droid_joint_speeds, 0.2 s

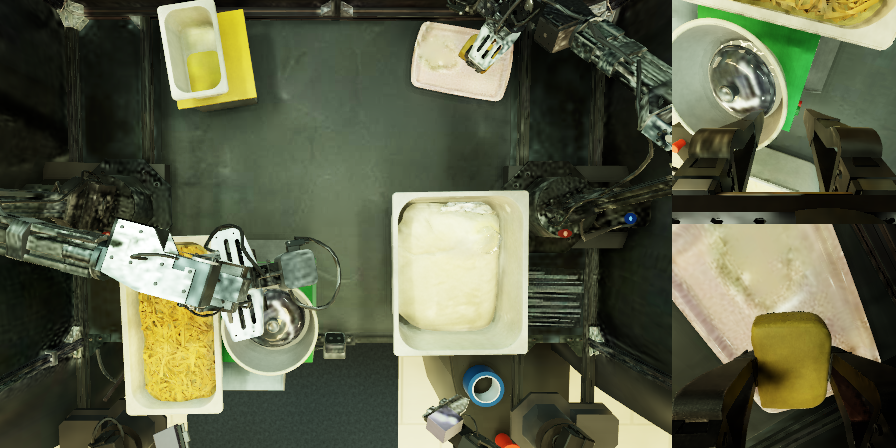R joints -65 9 26 5 49 -32, 330 -301 67, 5 9 -99, 80 -60 -1, 46. L joints -13 -4 2 -11 86 -29, -126 135 270, -20 -5 -98, 95 25 -21, 37. Camera 0 -1 871, -5 0 -100, 0 -100 0

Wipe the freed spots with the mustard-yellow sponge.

[0.37, -0.05, 0.05, -0.04, -0.04, 0.39, 1.00, 0.08, -0.15, 0.19, 0.06, -0.08, -0.10, 0.40]
